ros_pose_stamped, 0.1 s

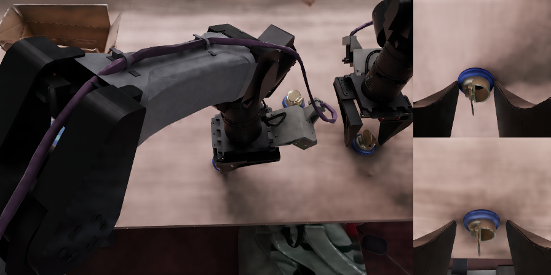R 382 -277 16, -2 0 -100, 8 -100 0, 60. L 336 -25 15, 0 -16 -99, -100 -6 1, 42. Camera 58 5 544, 52 1 -86, 2 -100 0
right_pose: {position: {x: 0.3825, y: -0.2769, z: 0.0157}, orientation: {x: -0.999, y: -0.042, z: 0.009, w: 0.001}}
right_gripper: {position: 0.0601}
left_pose: {position: {x: 0.3358, y: -0.0246, z: 0.0146}, orientation: {x: 0.727, y: -0.682, z: 0.054, w: 0.058}}
left_gripper: {position: 0.0418}

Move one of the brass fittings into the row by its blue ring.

left_pose: {position: {x: 0.3351, y: -0.0347, z: 0.0172}, orientation: {x: 0.723, y: -0.684, z: 0.062, w: 0.067}}
left_gripper: {position: 0.0306}
